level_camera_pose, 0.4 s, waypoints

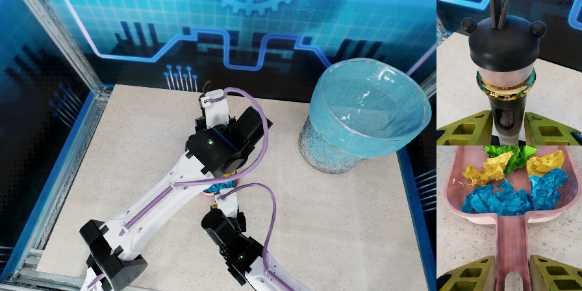R 7 726 159, -14 70 70, 99 5 15, 24. L -31 522 341, -31 50 81, 94 5 33, 23. Camera 763, -1 89 45, 100 1 0
R502682290486570570599505515024 L492631335469550581594505533023

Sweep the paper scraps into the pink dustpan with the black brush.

R505677299487556582599505513000 L489620328476546586597511521000
